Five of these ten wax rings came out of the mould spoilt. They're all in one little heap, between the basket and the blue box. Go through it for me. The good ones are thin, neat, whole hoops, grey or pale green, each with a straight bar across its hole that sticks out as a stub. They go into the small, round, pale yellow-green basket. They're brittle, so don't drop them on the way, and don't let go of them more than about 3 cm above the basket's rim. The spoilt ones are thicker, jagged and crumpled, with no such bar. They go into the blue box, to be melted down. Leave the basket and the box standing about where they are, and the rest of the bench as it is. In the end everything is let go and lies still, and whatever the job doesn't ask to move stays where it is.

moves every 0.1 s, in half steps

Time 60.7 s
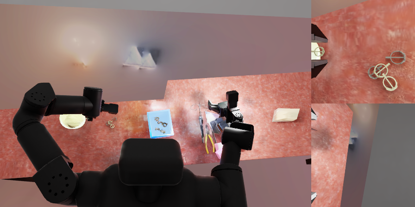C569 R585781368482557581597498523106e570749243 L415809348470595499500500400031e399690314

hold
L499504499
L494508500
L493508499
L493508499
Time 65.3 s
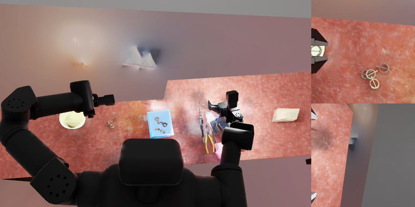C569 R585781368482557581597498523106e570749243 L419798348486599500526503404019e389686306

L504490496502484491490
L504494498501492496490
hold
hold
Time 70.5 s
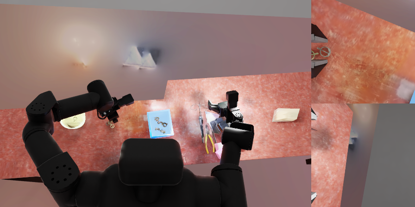C569 R585781368482557581597498523106e570749243 L448811346500600500547500412031e401706309

L503510500
L501510499
L500510497
L500512500
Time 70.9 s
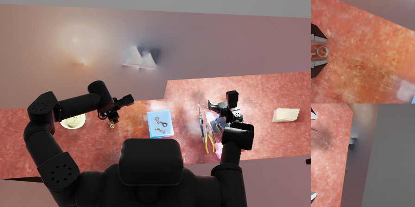C569 R585781368482557581597498523106e570749243 L448813346500600500547500412031e402707309

L501512499
L501508499
L500508500
L500508500
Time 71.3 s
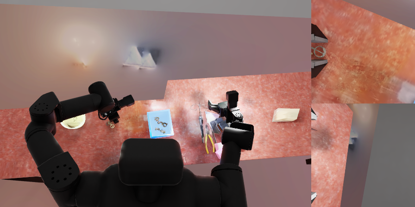C569 R585781368482557581597498523106e570749243 L448815346500600500547500412031e402707310

L500508497
L501508499
L500500500
hold
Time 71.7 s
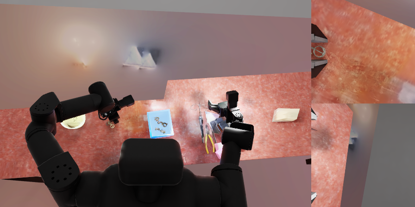C569 R585781368482557581597498523106e570749243 L448815346500600500548500412031e403708310

L500498500
L499498499
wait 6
L500498500
L500496500
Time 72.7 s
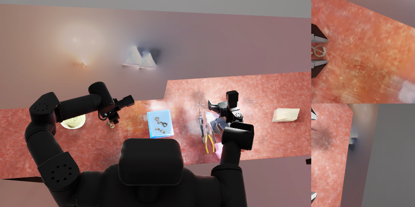C569 R585781368482557581597498523106e570749243 L448815346500600500547500412031e402708309

L500496500500500500492
L501498501500500500492
L501500501500500500484
L501500501500500500484
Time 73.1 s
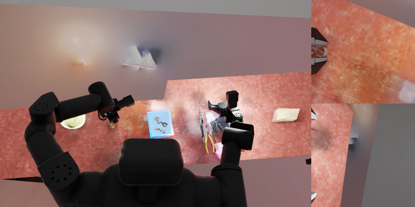C569 R585781368482557581597498523106e570749243 L448815346500600500547500412021e402707309

L501500501500500500486
L501500501500500500492
L501500501500500500492
L500486500500500500492
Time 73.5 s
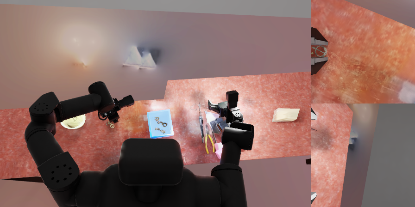C569 R585781368482557581597498523106e570749243 L448815346500600500547500412021e402707309

L500472500
L499450501
L497434500501496499490
L488444495504486496490
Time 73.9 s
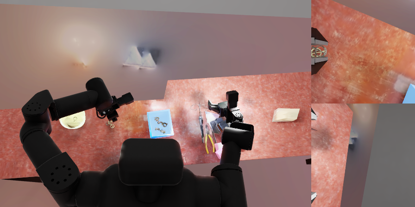C569 R585781368482557581597498523106e570749243 L448804345500600500550500413021e398704308

L480462487507476495490
L466482469505466494490
L463492461508460491490
L453498457508454491490
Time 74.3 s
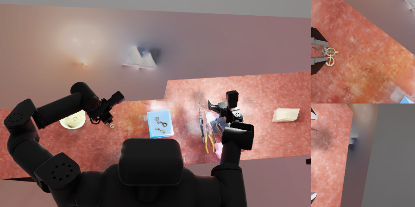C569 R585781368482557581597498523106e570749243 L441800340504600507570502429021e388703298

L452498451507450490490
L457498458507456493490
L463500461505464494490
L476500470504474496490
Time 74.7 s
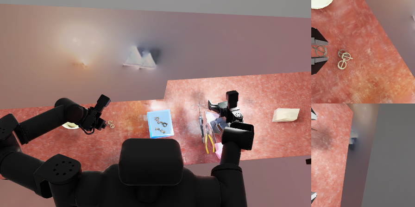C569 R585781368482557581597498523106e570749243 L434799333507599514588501453021e378700285

L479500476503482497490
L491500486500492497490
L494502492
hold
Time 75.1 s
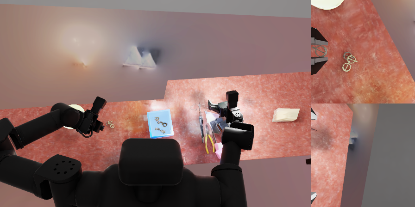C569 R585781368482557581597498523106e570749243 L432799331507599515591500458021e375698281

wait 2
L486490504501496501490
L472482507503492500490
L444470517506486503490
L426464525506482503490
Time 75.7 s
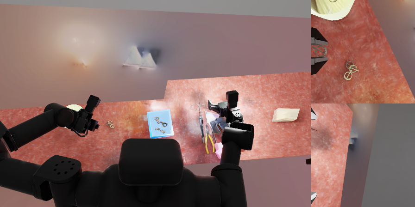C569 R585781368482557581597498523106e570749243 L424795332505598517594501465021e373694277

L405472533506482503490
L391484537506484505490
L390494532506484505490
L400498530503486503490
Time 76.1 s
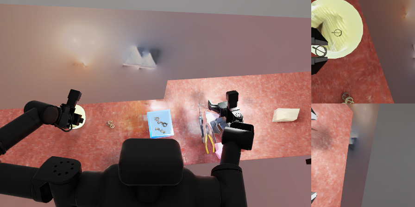C569 R585781368482557581597498523106e570749243 L404793339502598520597503475021e370689272

L420520522503490503490
L440538519503492503490
L470560503
L490570499
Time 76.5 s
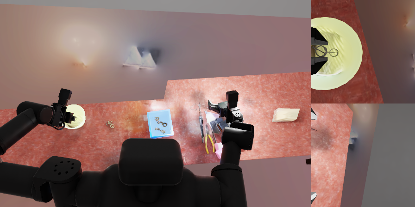C569 R585781368482557581597498523106e570749243 L393799343499597523598505480021e371690273

L501562496
L500546494e510532504
L500524497500500500514e504520498
L501510496500500500511
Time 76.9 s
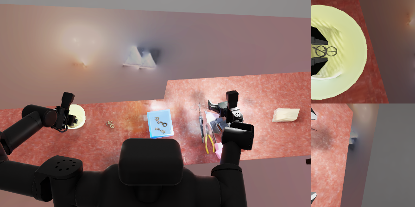C569 R585781368482557581597498523106e570749243 L393809342500598522598505480027e373696275

L500502500500500500507
hold
hold
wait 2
L501480499
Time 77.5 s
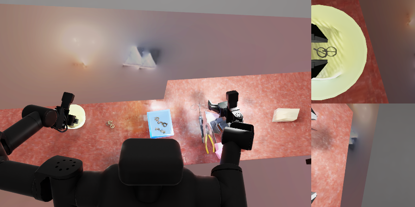C569 R585781368482557581597498523106e570749243 L393809342500598522598505480031e373696275

L501460499
L502432507501502501500
L509418508501504501500
L540434512499514501500
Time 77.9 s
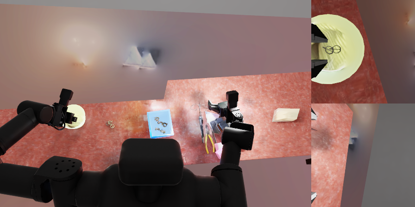C569 R585781368482557581597498523106e570749243 L396796341500598520597505477031e371691273

L566456511494524503500
L604480513490534502492
L621492515489540503492
L631506516489542503489
